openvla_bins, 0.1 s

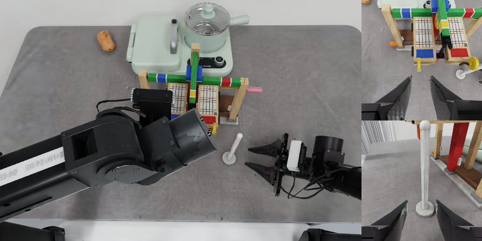R 192 101 665, -91 -15 39, 34 -81 49, 40. L -33 24 494, 8 -18 98, 100 7 -7, 24. Camera 702, 0 -49 -87

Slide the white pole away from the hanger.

done
